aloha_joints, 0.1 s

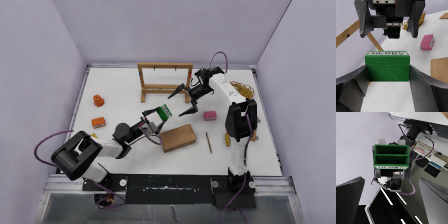R joints 18 122 108 -77 -60 52, 318 -30 221, -29 82 -49, -69 -54 -49, 88. L joints -38 85 16 80 20 26, 278 40 202, 53 -83 18, -69 -54 -49, 64. Camera -149 10 974, 50 0 -87, 1 -100 1
[-0.671, 1.488, 0.287, 1.404, 0.349, 0.449, 0.70, 0.317, 2.128, 1.884, -1.350, -1.053, 0.910, 0.97]

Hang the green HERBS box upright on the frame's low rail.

[-0.674, 1.488, 0.285, 1.394, 0.335, 0.449, 0.55, 0.317, 2.135, 1.887, -1.348, -1.048, 0.908, 0.98]
